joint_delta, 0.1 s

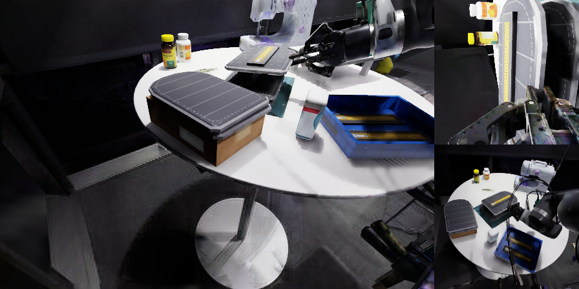R joints -24 23 17 -126 121 140 118, 665 13 104, 77 50 -41, -34 -23 -91, 14. Camera 289 508 273, 64 -44 -63, -54 -84 4

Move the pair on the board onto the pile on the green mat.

R502550498536481484496486
